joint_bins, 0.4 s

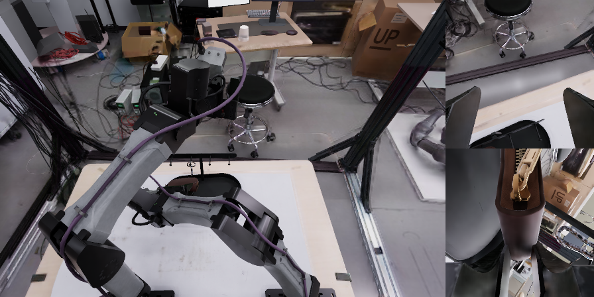R joints 64 124 91 -33 51 -38, 328 104 101, 81 -13 -57, 58 7 81, 20. L joints -33 93 107 -30 -13 -4, 422 -3 410, 90 -33 -27, -34 -94 0, 87. Camera -92 -13 809, 65 0 -76, -1 -100 -1

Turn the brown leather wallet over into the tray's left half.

128 129 128 129 129 127 0 128 129 129 126 129 129 255
